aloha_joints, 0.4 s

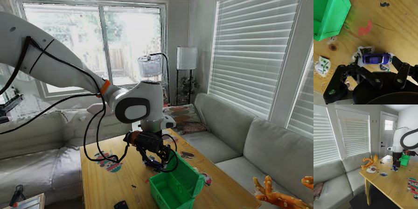R joints 8 7 -11 -124 2 131 -35, 554 -28 13, -1 -2 -100, -52 86 -1, 88. Camera 315 -482 480, 46 81 -37, 86 -50 -2
[0.145, 0.129, -0.192, -2.157, 0.030, 2.293, -0.605, 1.00]

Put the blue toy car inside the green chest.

[0.141, 0.140, -0.189, -2.164, 0.057, 2.310, -0.627, 1.00]
